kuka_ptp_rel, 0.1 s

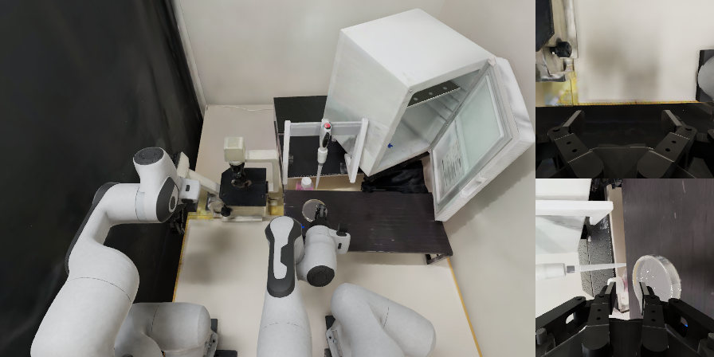R joints -27 -54 84 -163 150 183 -30, 366 -184 245, 83 -16 -53, -52 11 -85, 27. L joints -1 -41 0 -154 0 112 46, 320 276 314, -3 1 -100, -100 3 3, 85. Camera -105 -15 1177, 55 1 -83, -2 -100 -3

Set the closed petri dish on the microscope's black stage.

R: PTP_REL {A1 -1.82, A2 -0.67, A3 1.08, A4 0.55, A5 0.30, A6 -1.05, A7 0.08}
R: GRIP(0.0)
